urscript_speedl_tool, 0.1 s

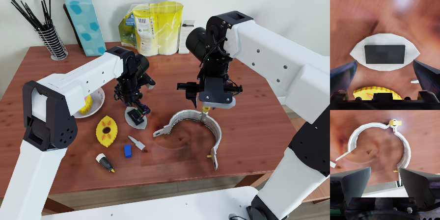R 118 441 344, 1 100 -1, 99 -1 -10, 48. L -119 578 420, -1 100 -1, 60 0 -80, 88. Camera 623, 0 80 60, 100 0 0

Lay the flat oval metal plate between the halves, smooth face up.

speedl(in_tool([0.000, 0.000, 0.000, 0.00, 0.00, 0.00]), a=5) # right
rq_move(116) # right
speedl(in_tool([-0.006, 0.000, 0.043, 0.00, 0.00, 0.00]), a=5) # left
rq_move(0) # left
